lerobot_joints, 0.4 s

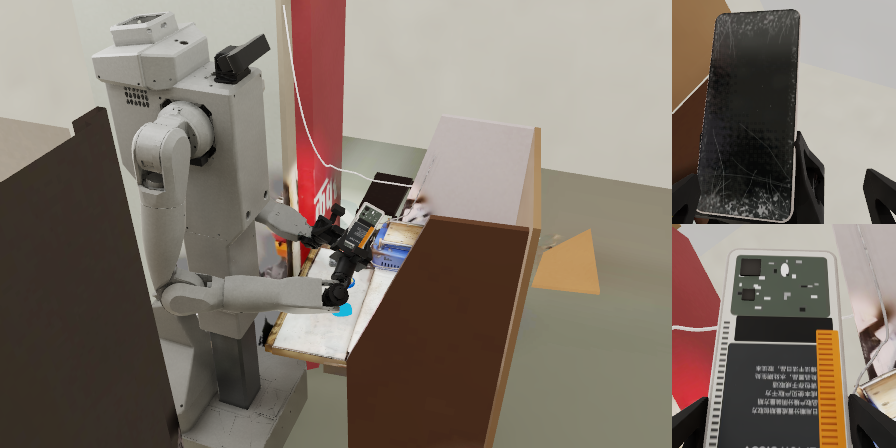R joints 2 -10 27 89 -43 -14 68, 412 116 245, 0 91 41, 84 22 -50, 73. L joints -33 5 -1 -103 61 -8 64, 349 149 228, 68 -45 58, -73 -34 59, 89. Camera 912 -1376 1370, -29 77 -56, 93 36 0
{"right_j1.pos": 1.7, "right_j2.pos": -10.2, "right_j3.pos": 26.6, "right_j4.pos": 89.5, "right_j5.pos": -42.6, "right_j6.pos": -13.8, "right_j7.pos": 68.2, "right_grip.pos": 81, "left_j1.pos": -33.3, "left_j2.pos": 5.4, "left_j3.pos": -0.5, "left_j4.pos": -103.4, "left_j5.pos": 60.7, "left_j6.pos": -8.4, "left_j7.pos": 63.6, "left_grip.pos": 99}

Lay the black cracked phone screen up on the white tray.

{"right_j1.pos": 5.8, "right_j2.pos": -8.2, "right_j3.pos": 24.7, "right_j4.pos": 89.8, "right_j5.pos": -46.3, "right_j6.pos": -12.2, "right_j7.pos": 69.3, "right_grip.pos": 63, "left_j1.pos": -24.3, "left_j2.pos": 4.8, "left_j3.pos": -1.6, "left_j4.pos": -100.2, "left_j5.pos": 65.1, "left_j6.pos": -6.2, "left_j7.pos": 66.7, "left_grip.pos": 99}
